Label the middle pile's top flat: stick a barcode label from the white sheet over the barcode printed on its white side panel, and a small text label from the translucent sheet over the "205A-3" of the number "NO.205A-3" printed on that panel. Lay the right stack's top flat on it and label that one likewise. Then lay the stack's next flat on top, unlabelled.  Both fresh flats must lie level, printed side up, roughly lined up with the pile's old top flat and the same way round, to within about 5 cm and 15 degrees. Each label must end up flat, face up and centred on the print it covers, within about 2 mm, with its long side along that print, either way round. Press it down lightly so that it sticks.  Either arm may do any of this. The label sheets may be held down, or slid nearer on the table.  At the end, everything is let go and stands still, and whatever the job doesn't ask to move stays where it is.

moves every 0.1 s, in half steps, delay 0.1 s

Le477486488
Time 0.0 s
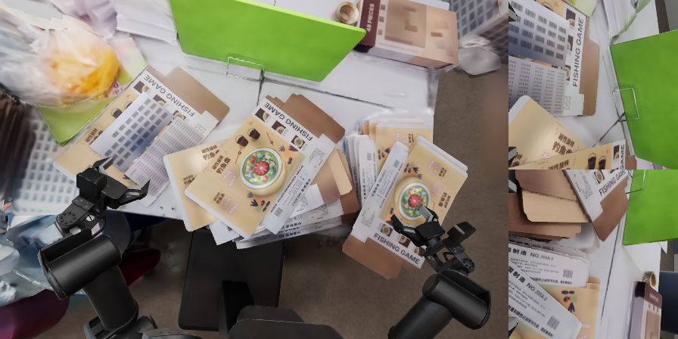C578 R656683251478558578597503525107e625669141 L444683281540557572587501451107e451674168

Le455470476
L495502497e444460469
L497502496e444456471
L495504497e444454473
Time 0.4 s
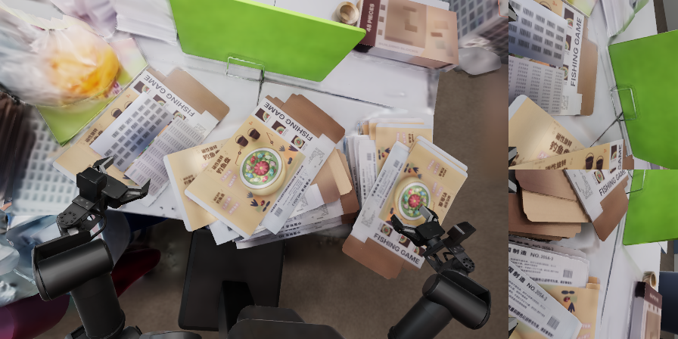C578 R656683251478558578597503525107e625669141 L445682281540556572587501451107e444669164

L495504495e447452477
L493504495e441442476
L493504497e437434479
L496504499e436428481
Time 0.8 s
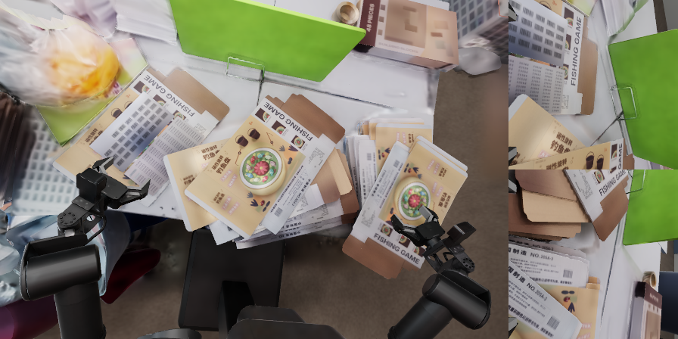C578 R656683251478558578597503525107e625669141 L445683281540557572587501450107e435661160

Le436424485
Le439420489
Le442416494
Le443414498
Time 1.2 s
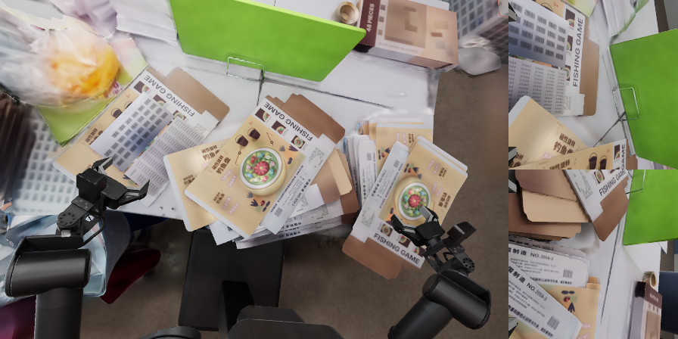C578 R656683251478558578597503525107e625669141 L444683281540557572587502450107e426650158

Le446412504
Le451410509
Le454410514
Le457410520
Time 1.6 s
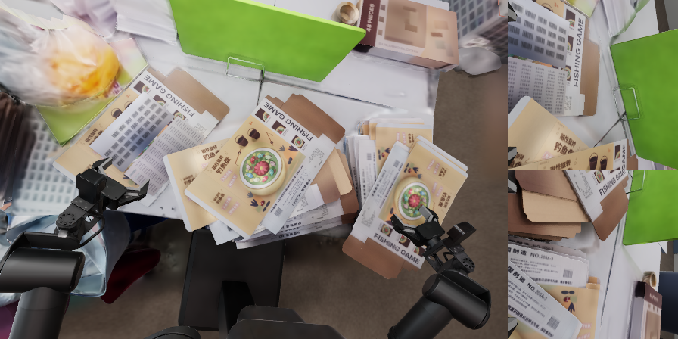C578 R656683251478558578597503525107e625669141 L444683281540557572587502450107e418637158

L503500504e460408525
L503500504e465408531
L505502503e471420530
L505502503
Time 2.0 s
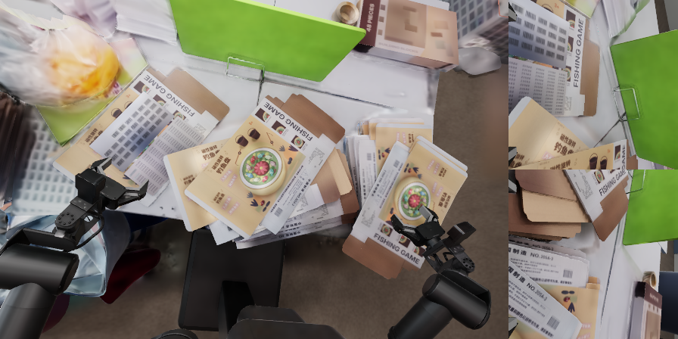C578 R656683251478558578597503525107e625669141 L444683280540558571587502450107e413625160

L505500505
L505496507
L505498503
hold
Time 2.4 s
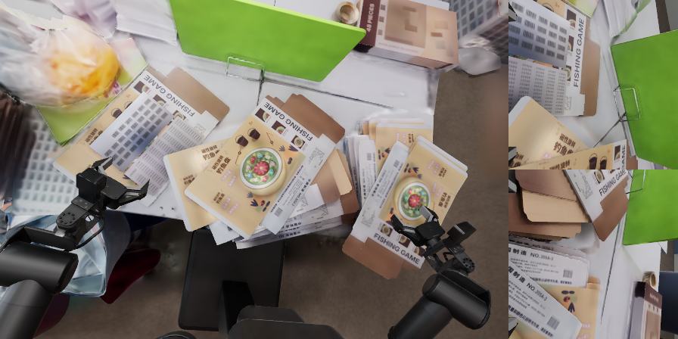C578 R656683251478558578597503525107e625669141 L444683281540558572587501451107e411620162

hold
hold
L487532527480502514483
L472566550458506528483
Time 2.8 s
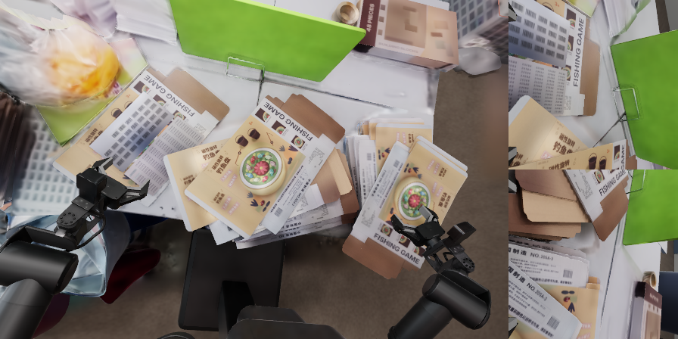C578 R656683251478558578597503525107e625669141 L443685281539560570587501451105e410618166

L471570566453510533470
L469572564453508533480
L469574563451508533472
L469574563451508531481
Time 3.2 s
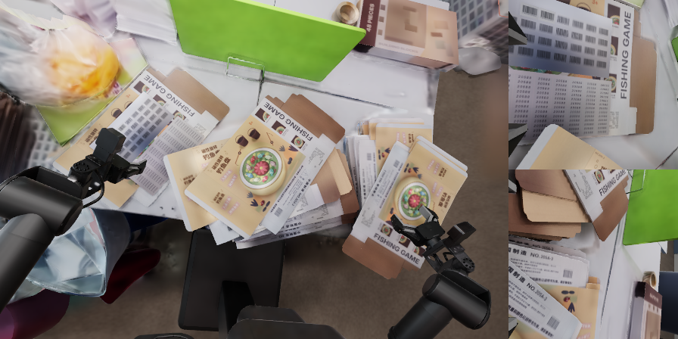C578 R656683251478558578597503525107e625669141 L437700293525587542584502446073e410613197

L468578559453508531473
L467580555453508531482
L471578544464506525481
L476574537475502521489
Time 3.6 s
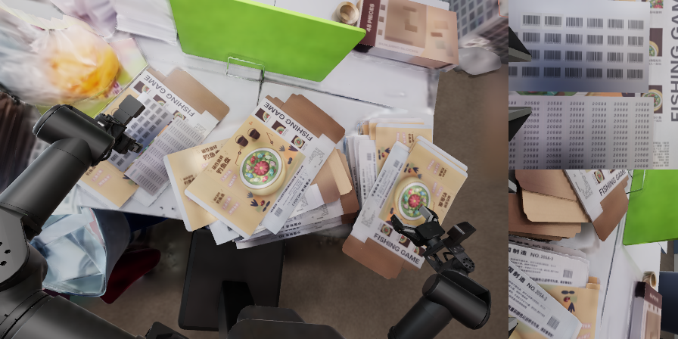C578 R656683251478558578597503525107e625669141 L432715305508599510580500440043e425612232

L480574522484500513493
L491570520493502505500
L491544506
L493518495
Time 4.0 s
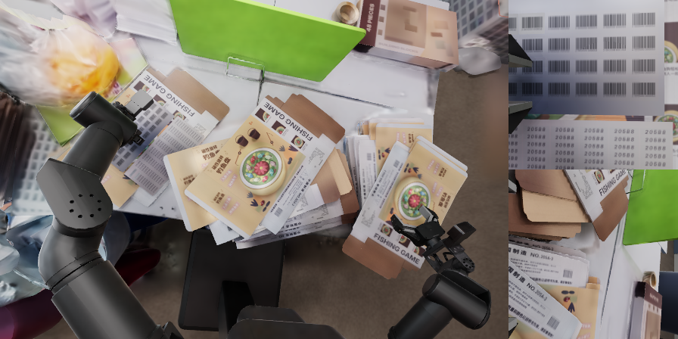C578 R656683251478558578597503525107e625669141 L429727311501600501579500439035e441621245

L498502498
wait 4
L500506498
L500510498
L500510498
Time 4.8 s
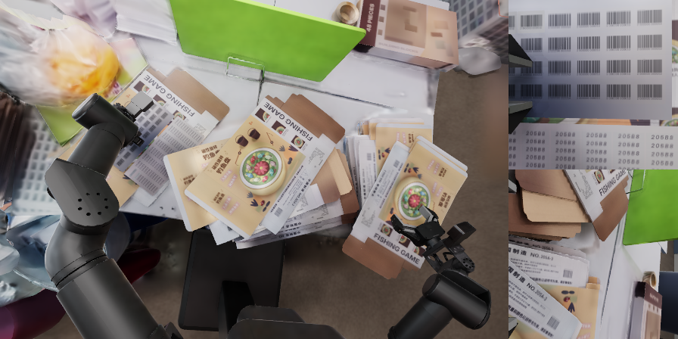C578 R656683251478558578597503525107e625669141 L428729310501600501579500439035e443623246

L502506500
L502506502
L502508502
L502510502
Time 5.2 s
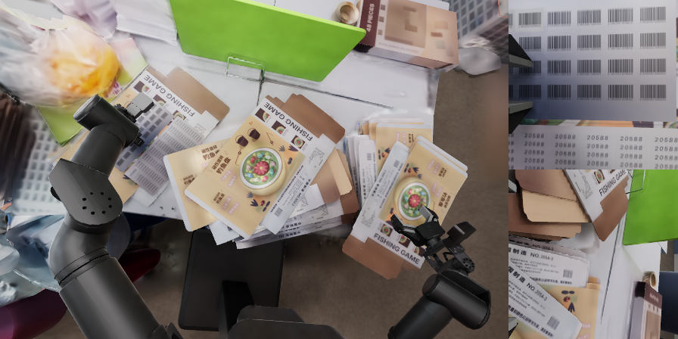C578 R656683251478558578597503525107e625669141 L428731310500600501579500439035e444625246

L502508500
L504508501
L502508502
L504510499
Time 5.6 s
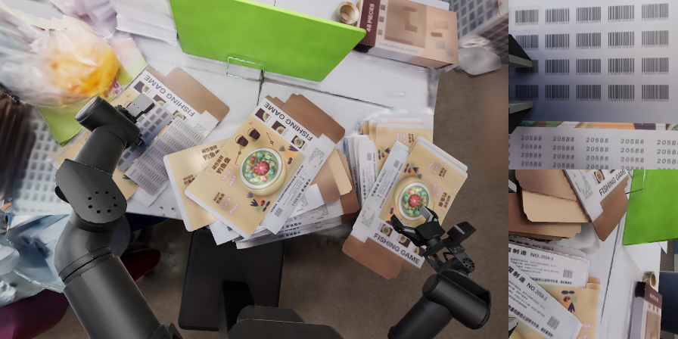C578 R656683251478558578597503525107e625669141 L428732310500600501579500439035e445626246

L502508500
L502508502
L502508502
L502510500
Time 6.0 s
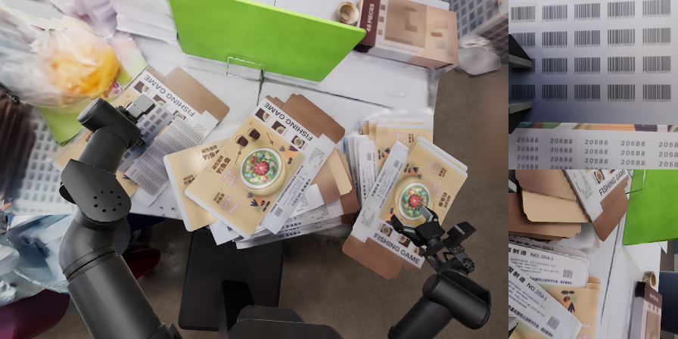C578 R656683251478558578597503525107e625669141 L428734310500600501579500439035e446628246

L502508500
L500500500
L500500500
L500498500
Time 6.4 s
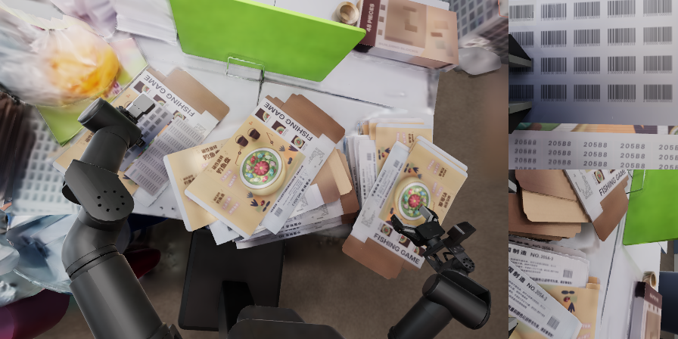C578 R656683251478558578597503525107e625669141 L428734310500600501579500439035e446629246

hold
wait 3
L503502491
L505504485
L506504479
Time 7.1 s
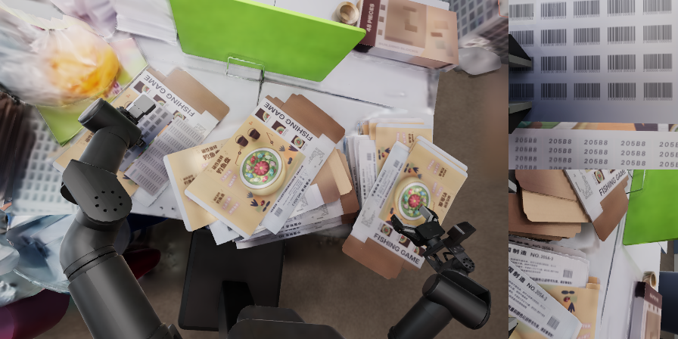C578 R656683251478558578597503525107e625669141 L429734310500600501579500439035e445628246

L508504476
L511504472
L511504470
L513504469
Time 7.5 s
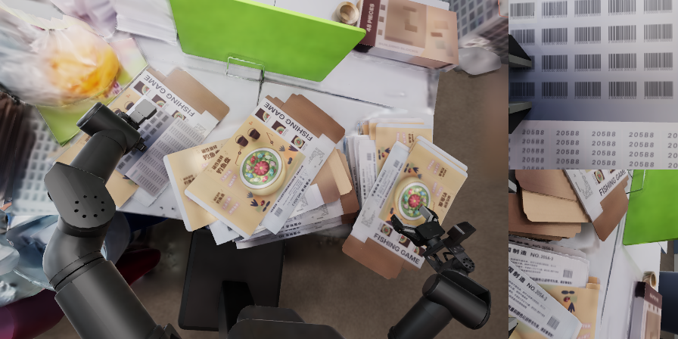C578 R656683251478558578597503525107e625669141 L430734306500600502579501439035e440625244

L513504469
L512504467
L510504466
L510504466
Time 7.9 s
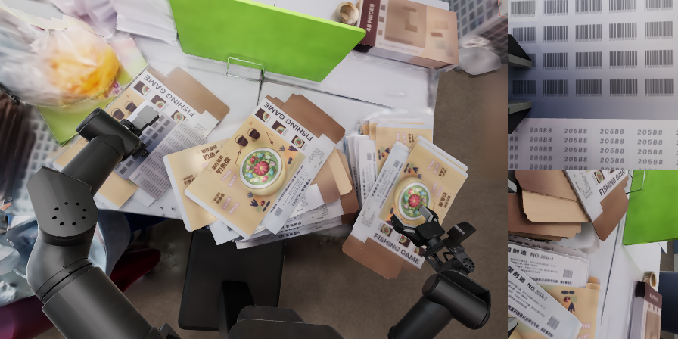C578 R656683251478558578597503525107e625669141 L432734301500600502579501439035e436622241

L512504465
L512502465
L512502465
L506502477
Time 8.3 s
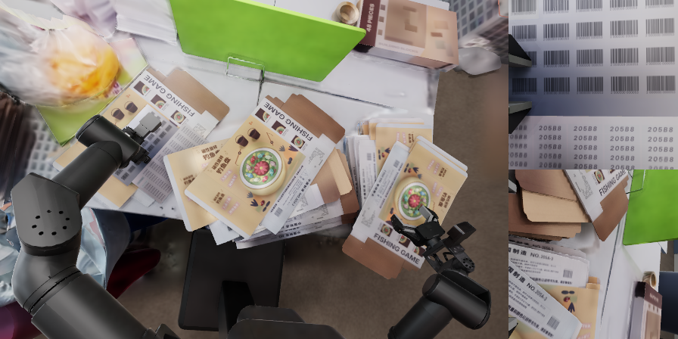C578 R656683251478558578597503525107e625669141 L434734295500600501579501439035e432620238

L502488489
L501474494
L488478502
L475490507
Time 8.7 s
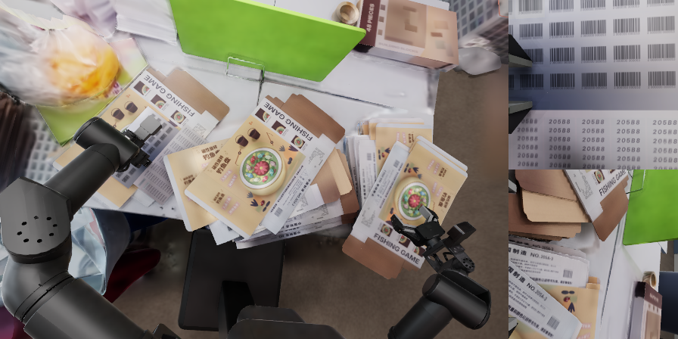C578 R656683251478558578597503525107e625669141 L435732293501600500579500439035e429618236

L466496504
L466494504
L468494506
L468496506
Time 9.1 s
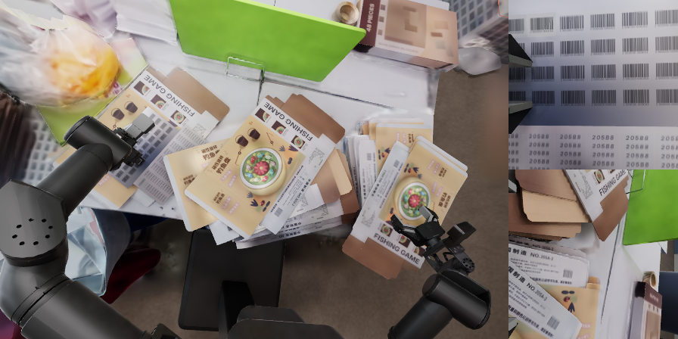C578 R656683251478558578597503525107e625669141 L429731294501600500579500439035e428618235

L468496506
L470496503
L474496505
L476496504
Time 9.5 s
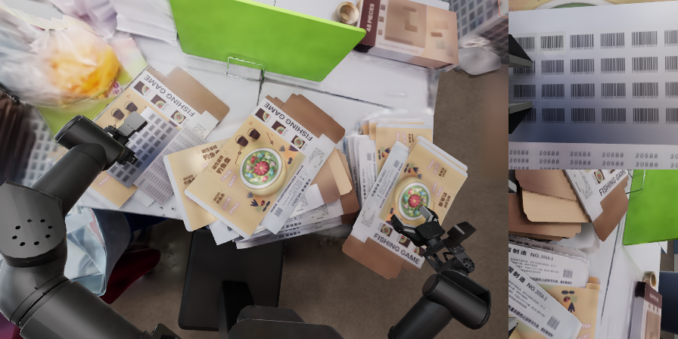C578 R656683251478558578597503525107e625669141 L424730294501600500579500439035e428618235

L478498504
L484498501500498502500
L484498501
L484498501
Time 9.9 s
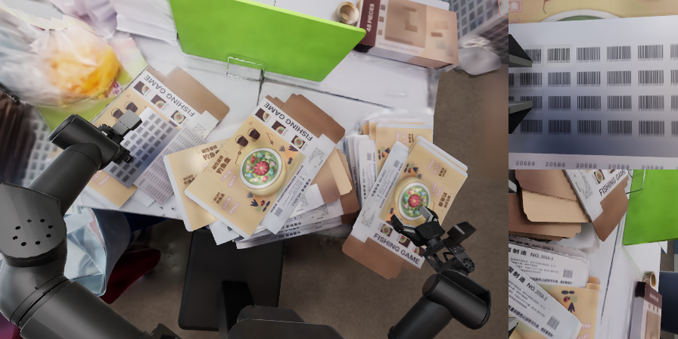C578 R656683251478558578597503525107e625669141 L420729295500600501579500439035e428618235

L484498503
L486500502
L488500500
L490500500
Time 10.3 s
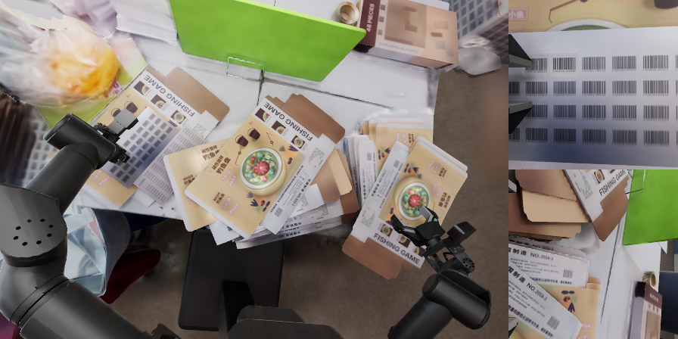C578 R656683251478558578597503525107e625669141 L418729295500600501580500440035e428618234

L490500502
L488500502
L490500500
L490500502
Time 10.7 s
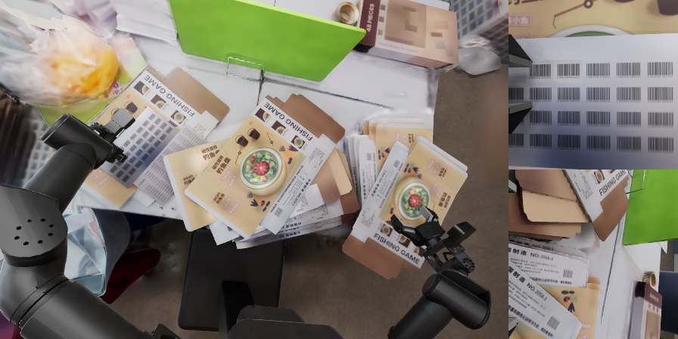C578 R656683251478558578597503525107e625669141 L416729296500600501580500440035e428618234

L490500502
L490500502
L490500502
L490500502
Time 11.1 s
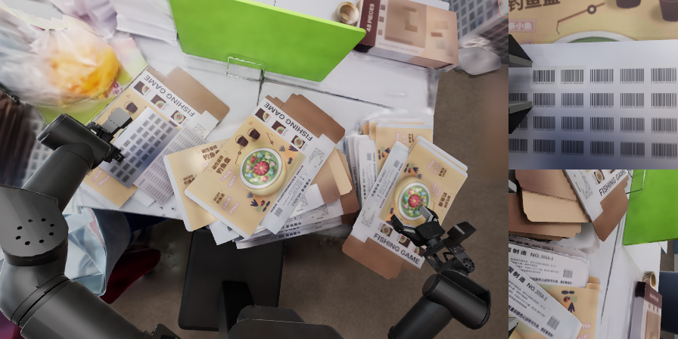C578 R656683251478558578597503525107e625669141 L414728296500600501580500440035e428619234

L496500501
hold
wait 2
L509514517
L516528532500498500500
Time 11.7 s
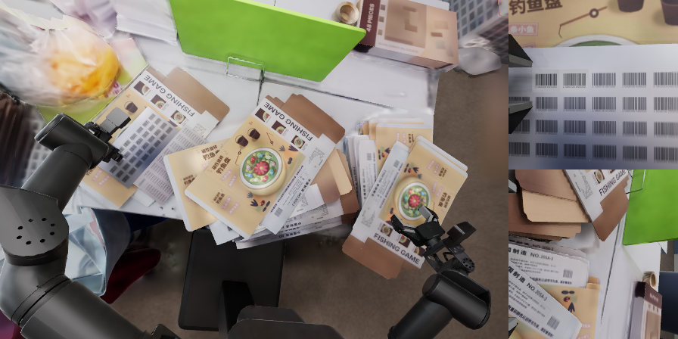C578 R656683251478558578597503525107e625669141 L413729297500600501580501440035e429619235

L514528522
L503522504
L497514496
L502510500
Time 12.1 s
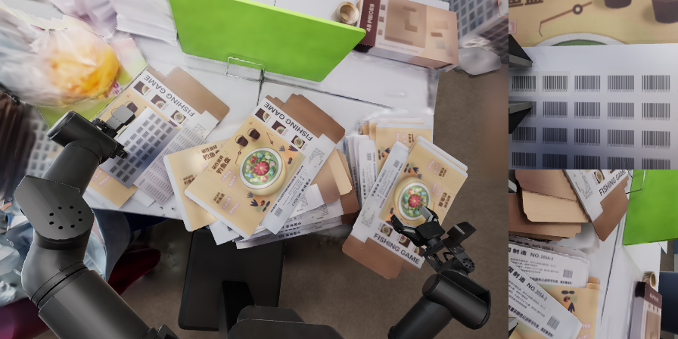C578 R656683251478558578597503525107e625669141 L414733300500600500580501440035e434624239

L500504502500500500486
L500502502500500500486
L502500502500500500490
hold
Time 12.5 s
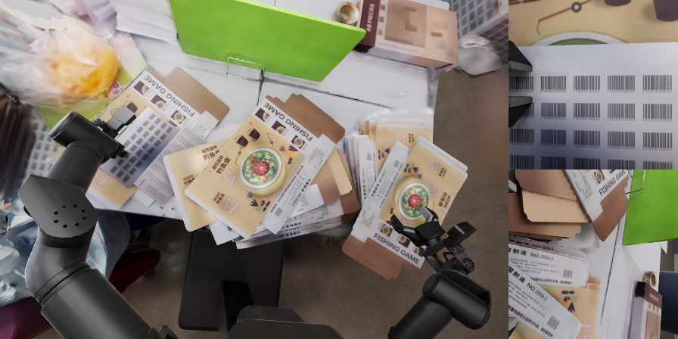C578 R656683251478558578597503525107e625669141 L414734300499600500580501440025e434624239

hold
hold
L502500500500500500506
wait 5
L502476500
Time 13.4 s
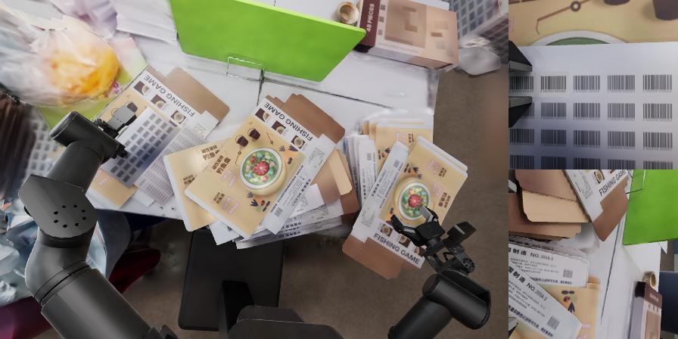C578 R656683251478558578597503525107e625669141 L415734300499600500580501440025e434624239

L506452497
L517428495
L534418488
L556410484
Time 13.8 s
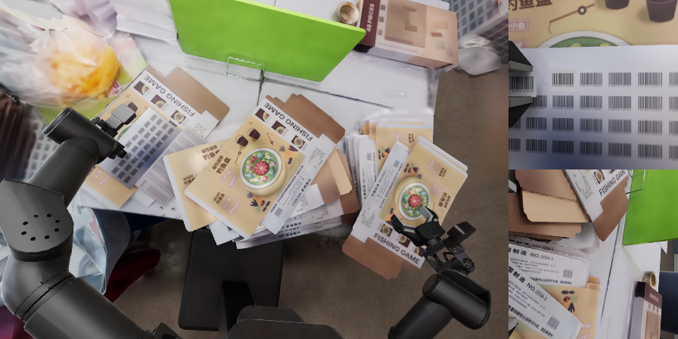C578 R656683251478558578597503525107e625669141 L418724298499600499580500441025e429617236

L568406480
L585418475
L593432473
L602458466
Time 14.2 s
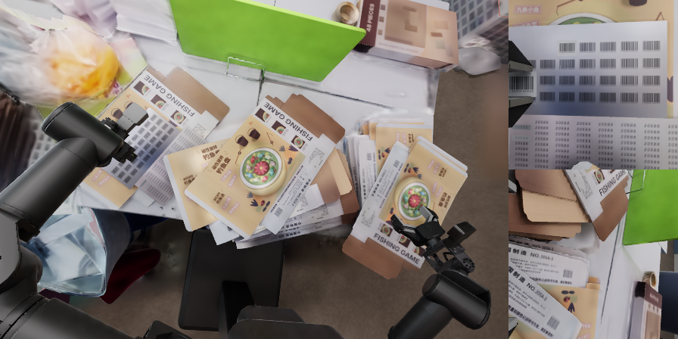C578 R656683251478558578597503525107e625669141 L433708292499600500581501441025e423608230

L607476463
L612490456
L614494453
L616496453
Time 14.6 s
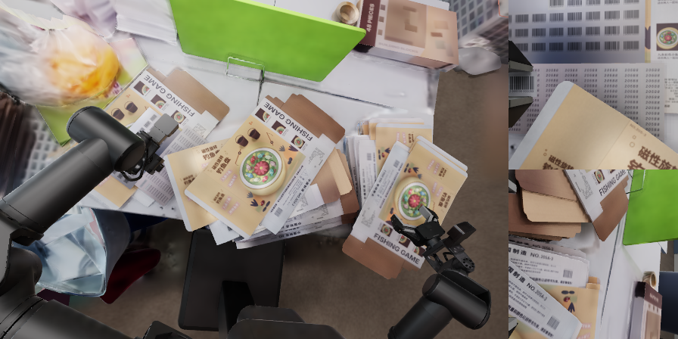C578 R656683251478558578597503525107e625669141 L455704283499600501581501441025e423607230

L614496455
L614498455
L614498453
L613500451
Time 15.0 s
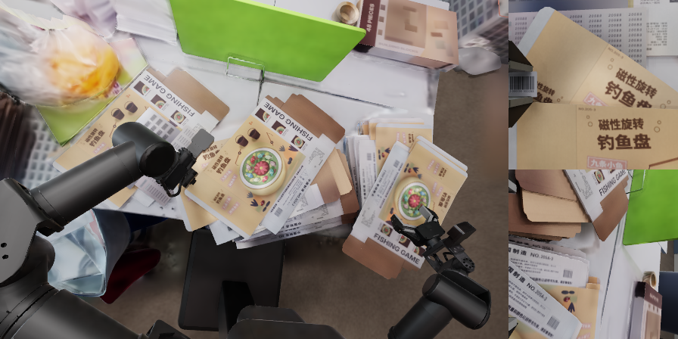C578 R656683251478558578597503525107e625669141 L479702274500600501581501441025e428607235

L613500451
L613502451
L613502451
L615504449
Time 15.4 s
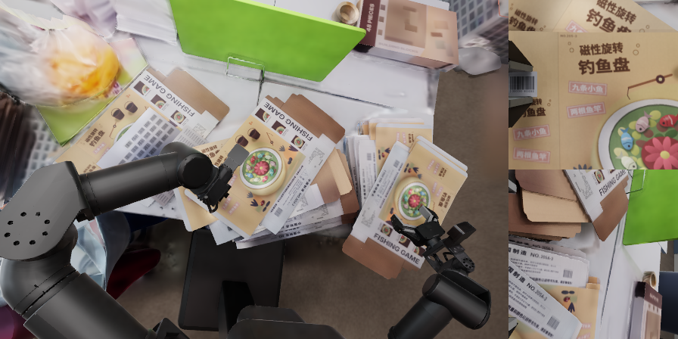C578 R656683251478558578597503525107e625669141 L502702265500600501581501441025e437608244

L615506449
L615506451
L616504453
L615504451
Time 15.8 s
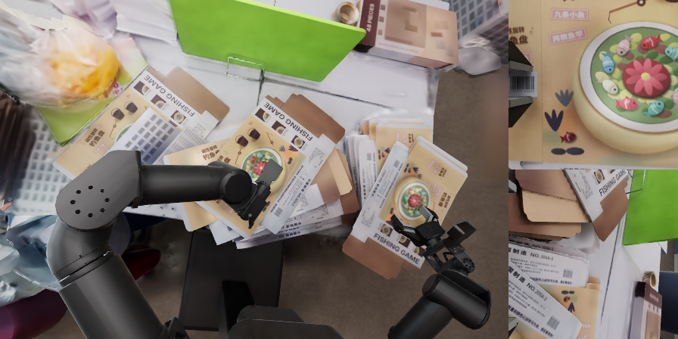C578 R656683251478558578597503525107e625669141 L526703255499600500581501441025e453611252

L615506451
L606512457
L599514462
L568528474
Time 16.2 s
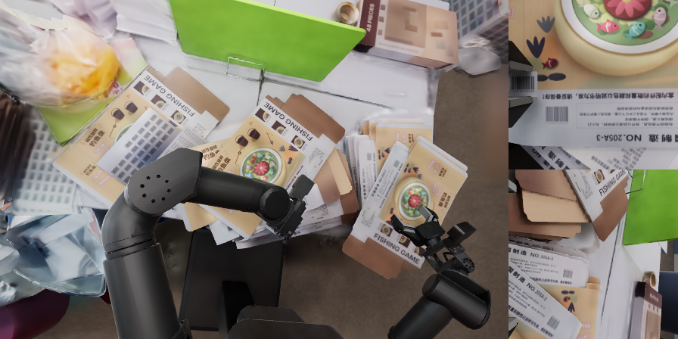C578 R656683251478558578597503525107e625669141 L548704245499600500580501440025e472615258

L544540484
L515530495
L504512499
L501502504
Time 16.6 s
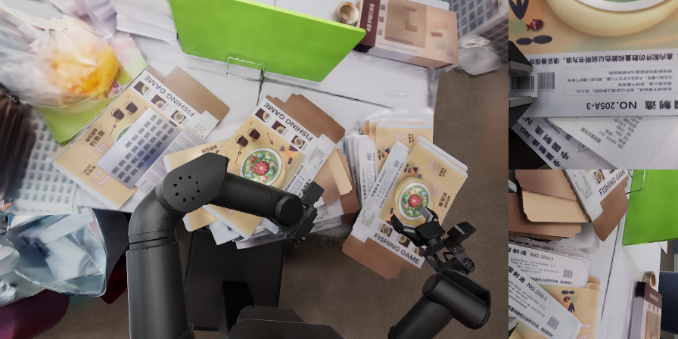C578 R656683251478558578597503525107e625669141 L556709242499600500580501440025e481620258

L501502504
L501502504
L501502504
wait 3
L501504504500498500500
L501506506
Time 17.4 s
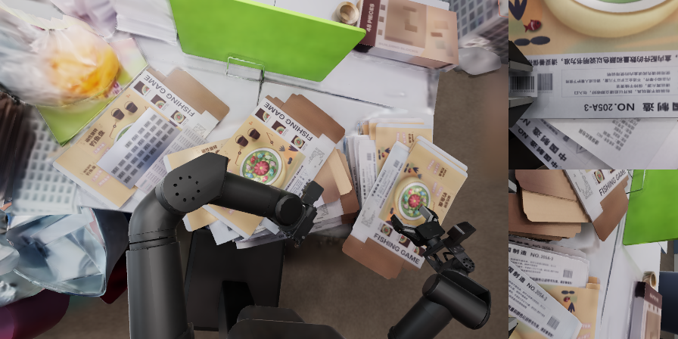C578 R656683251478558578597503525107e625669141 L556710243499600500580501440025e481620258

L501506506
L501508504
L501508504500498500500e495520497
L500508502e493522495
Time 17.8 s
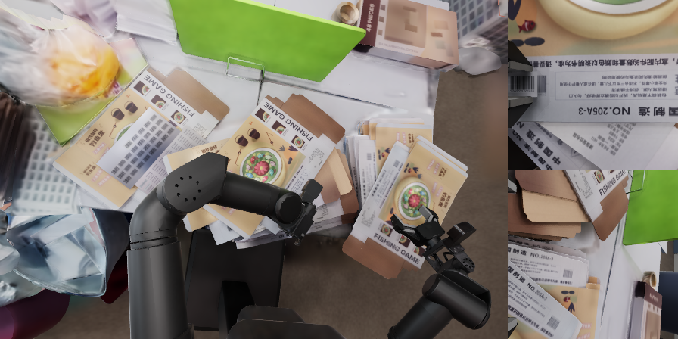C578 R656683251478558578597503525107e625669141 L556711244500600501581501441025e481621258

L500508500
L498510502
L498510502
L498506500
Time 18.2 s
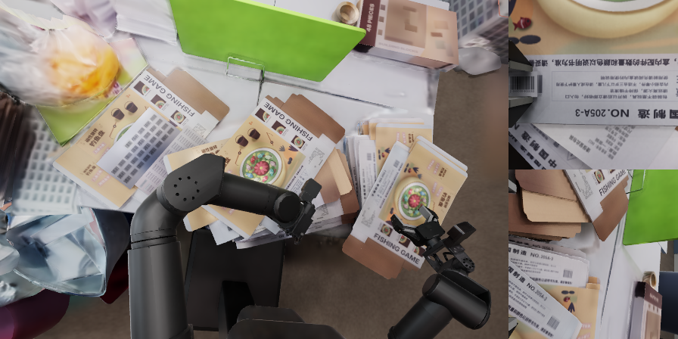C578 R656683251478558578597503525107e625669141 L556713244500600501582501442025e481623257

L500506498
L502508498
L500510498e497520494
L500506498e495518495
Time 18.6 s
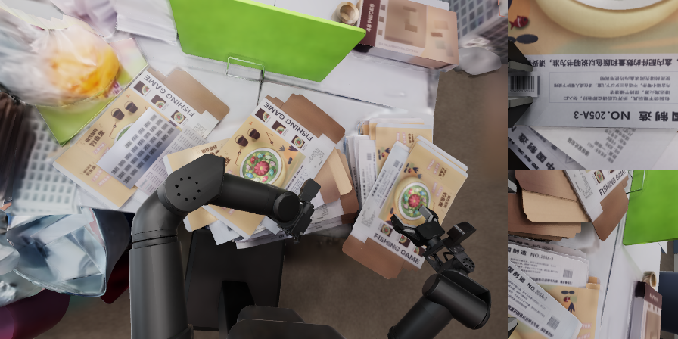C578 R656683251478558578597503525107e625669141 L556714244500600501581501442025e481624257

L498506498
L500500500
hold
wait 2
L500500500500500500515
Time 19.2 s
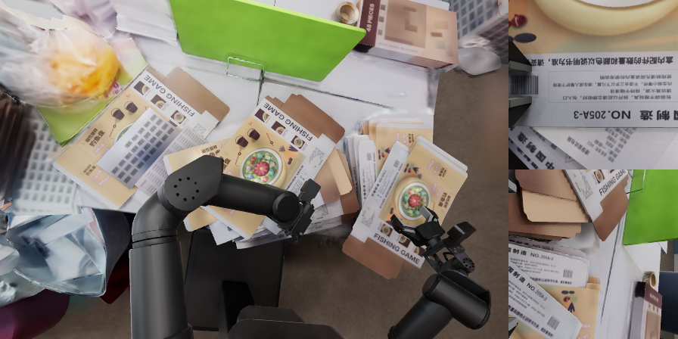C578 R656683251478558578597503525107e625669141 L556715244500600500581500442025e480626256

L500500500500500500515
L500488500500500500512
L500476500
L451466513
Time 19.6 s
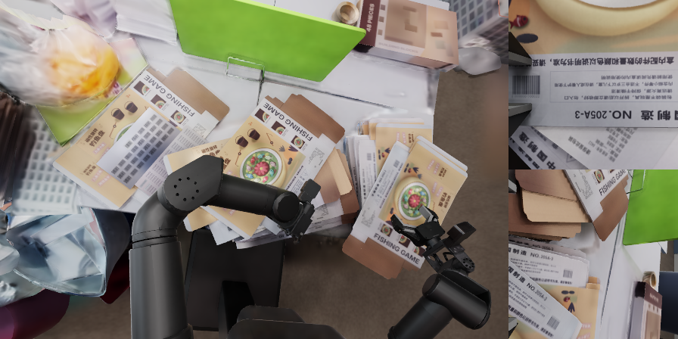C578 R656683251478558578597503525107e625669141 L556714244499600500581501442039e478626256

L401464526
L376466532
L379466528
L379472528
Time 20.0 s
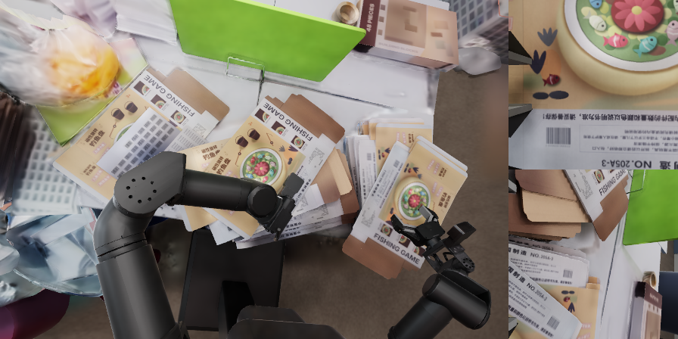C578 R656683251478558578597503525107e625669141 L537707248499600500581500442040e461620254

L377480530
L375490528
L373496529
L373498529
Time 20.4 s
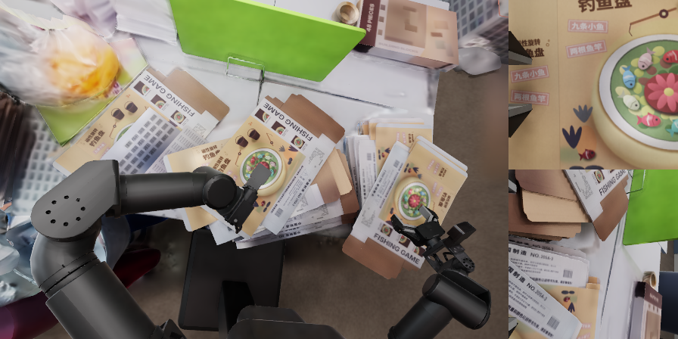C578 R656683251478558578597503525107e625669141 L512704254500600500581500441040e440614245

L373500529
L371500531
L371500529
L373498531
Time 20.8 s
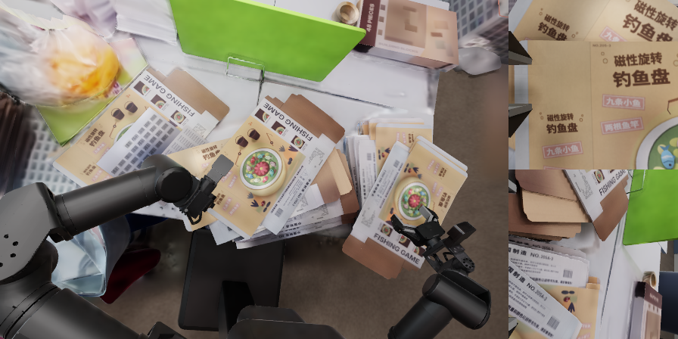C578 R656683251478558578597503525107e625669141 L486705259500600500581500441040e425611232

L375498530
L375502530
L377506528
L385528518500498500487
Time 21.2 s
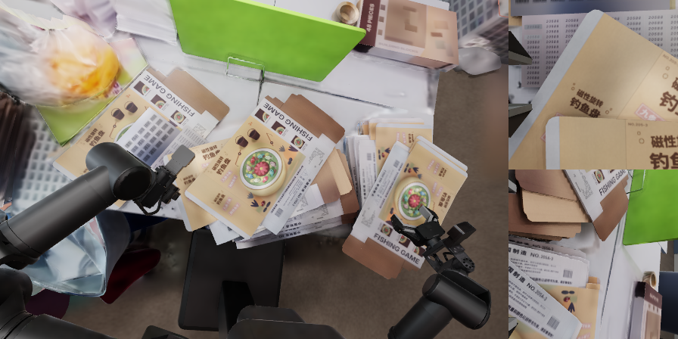C578 R656683251478558578597503525107e625669141 L460706265500600500581500441040e417610220

L394546511500498500487
L410568496500498500479
L421580492500498500486
L449586487498498498488
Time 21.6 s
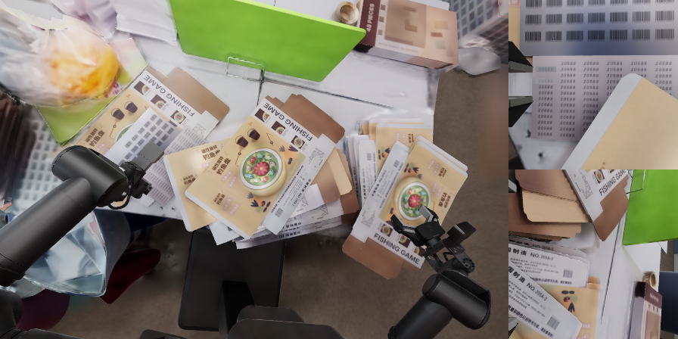C578 R656683251478558578597503525107e625669141 L440716268500600502581501441021e413612214

L470584489496498501494
L490550492
L499518494
hold
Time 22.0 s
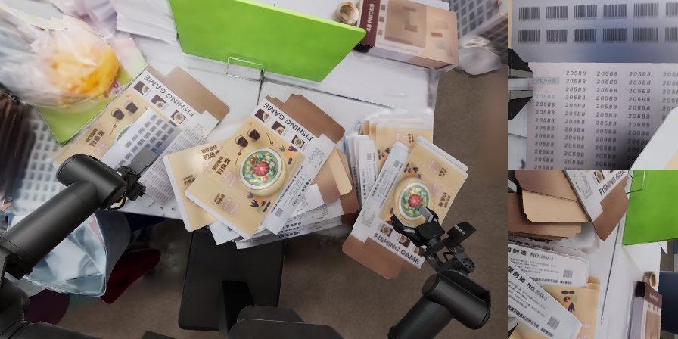C578 R656683251478558578597503525107e625669141 L434728266499600500582501442013e415615216

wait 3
L507514517500502498500
L512530532500504498500
L508526521
L501516504
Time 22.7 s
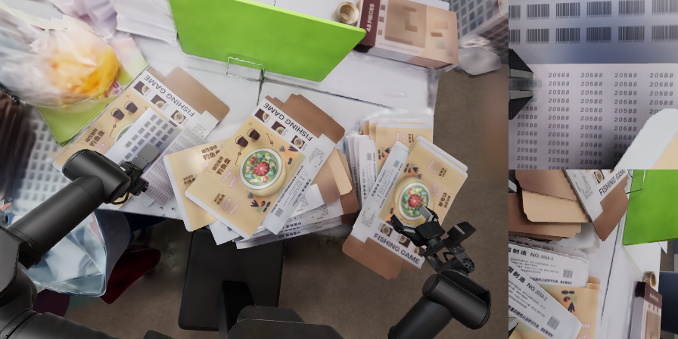C578 R656683251478558578597503525107e625669141 L436732271501600500581500441012e417616220

L496508499
L500504500
L500506498
L500508500
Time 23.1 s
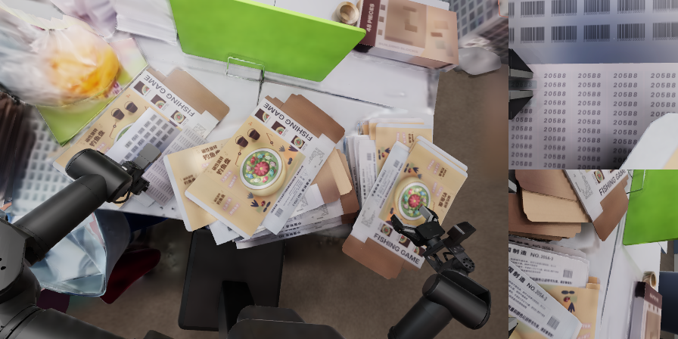C578 R656683251478558578597503525107e625669141 L436733271500600500581500441012e418617221

L500506500
hold
L500502498500500500494
L500502498500500500494
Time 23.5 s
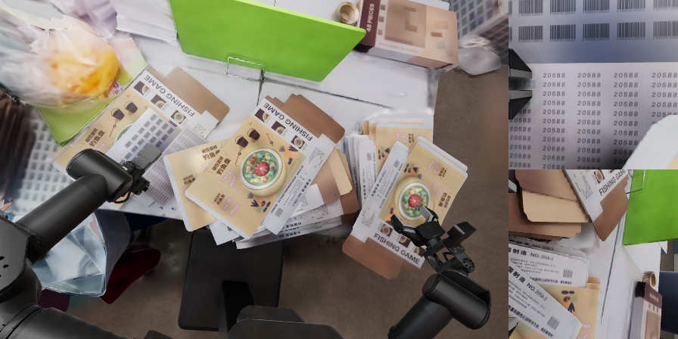C578 R656683251478558578597503525107e625669141 L436734271500600500581500441012e418617221

hold
L499502496
L499502496
L500502498
L500502498
L499502496
L499502496
L499502496
L499502496
L499502496
L499502496
L499502496
L499502496
L499502496
L502478498
